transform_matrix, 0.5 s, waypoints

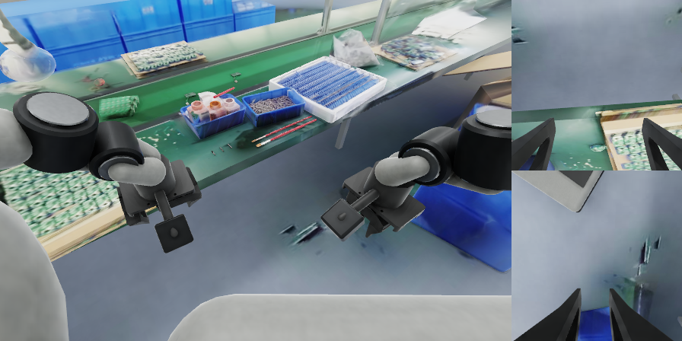R 306 -129 151, -1 1 -100, 84 55 -1, 23. L 339 227 154, 17 10 -98, -48 88 0, 73. Base. Camera 63 60 539, 70 1 -71, 1 -100 0
right matrix: -0.547 0.837 -0.014 0.306 0.837 0.548 0.006 -0.129 0.013 -0.008 -1.000 0.151; gripper: 0.023
left matrix: -0.858 -0.483 0.174 0.339 -0.473 0.876 0.100 0.227 -0.201 0.004 -0.980 0.154; gripper: 0.073
base: 0.000 0.000 0.000

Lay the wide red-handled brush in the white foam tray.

right matrix: -0.548 0.836 -0.016 0.306 0.837 0.548 0.006 -0.129 0.013 -0.010 -1.000 0.151; gripper: 0.024
left matrix: -0.858 -0.483 0.173 0.338 -0.473 0.876 0.100 0.227 -0.200 0.004 -0.980 0.154
base: 0.024 0.002 0.000
